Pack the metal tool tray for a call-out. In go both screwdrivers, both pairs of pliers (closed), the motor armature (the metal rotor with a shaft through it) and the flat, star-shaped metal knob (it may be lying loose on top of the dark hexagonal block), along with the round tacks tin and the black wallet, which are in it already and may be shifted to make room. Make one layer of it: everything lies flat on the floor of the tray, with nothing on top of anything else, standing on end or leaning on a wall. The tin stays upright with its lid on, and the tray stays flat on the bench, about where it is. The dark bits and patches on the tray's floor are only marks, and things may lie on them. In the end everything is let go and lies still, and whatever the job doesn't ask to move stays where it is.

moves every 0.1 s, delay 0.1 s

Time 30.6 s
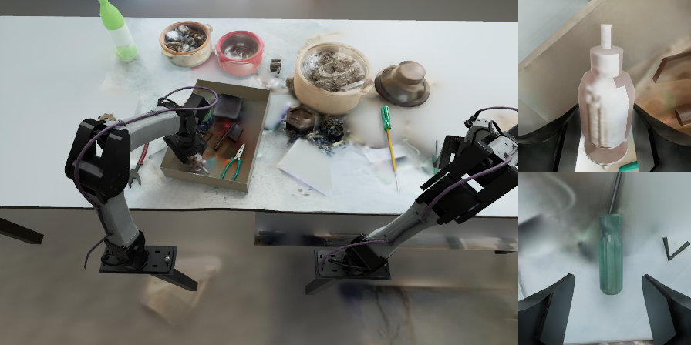C562 R647694357507582557599502484070 L443707373477594524574501567047

R504494505503500499500 L499498495
R504494505 L499498495
R504495504 L499498495
R504495504 L499497495
R504495504 L499497495
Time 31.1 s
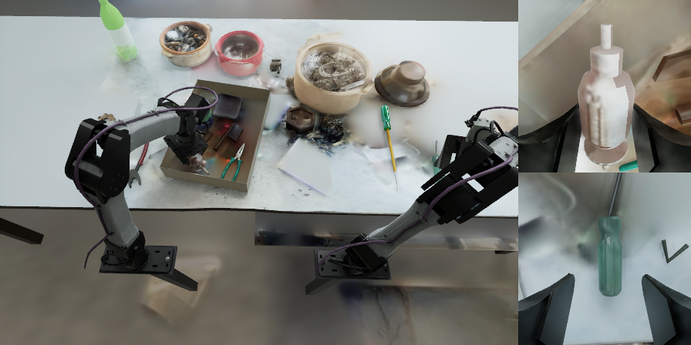C562 R648694357507581558599502485070 L443707373478595523575501566047

R505495504 L499497496
R504495503 L499497496
R503496502 L499497496
R502498501 L499497496
R502498501 L499497496
R502498501 L499497496
R502499501 L499497496
R502498501 L499497497
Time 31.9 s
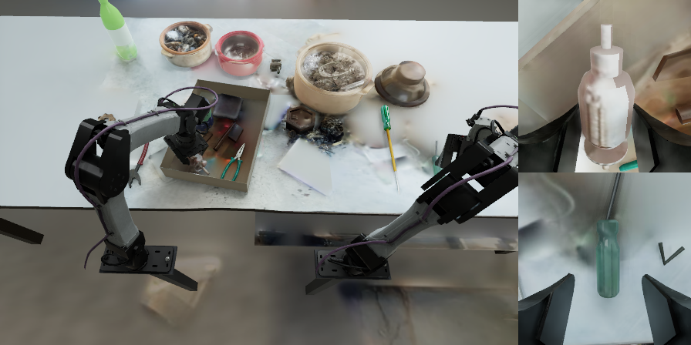C562 R648693358508581559599502485070 L443707373478595523575501566047

R502498501 L499497497
R502498501 L499497497
R502499501 L499497497
R502498501 L499497498
R502499501 L498497498
L498498498
L498497498
L499497498
L499497498
L498497498500500500514
